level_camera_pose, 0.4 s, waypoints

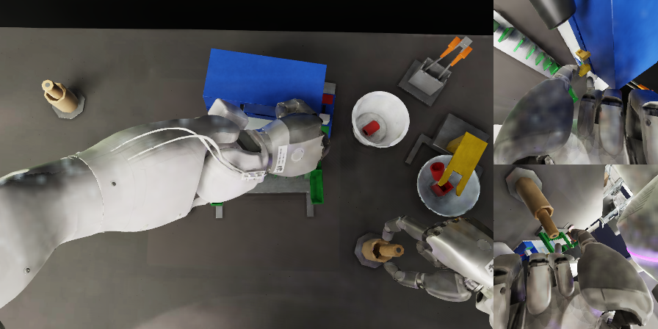R 218 734 -14, -67 74 0, -1 -1 -100, 32, tips -54 -66 200, -50 -105 199, -29 -70 100, -9 -76 95, 9 -85 85. L 82 750 175, 15 84 52, 96 -24 12, 26, tips -46 79 194, -43 112 193, -23 78 97, -4 79 90, 17 85 83. Camera 866, -1 99 16, 100 1 0
R554684246433574500499499400032t500500500i500500500m500500500r500500500l500500500 L520687294515584552596476512026t500500500i500500500m500500500r500500500l500500500

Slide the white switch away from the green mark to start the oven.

R554684246433575500499499400034i500501500 L520672294515584552596476512028t500501500i500499500
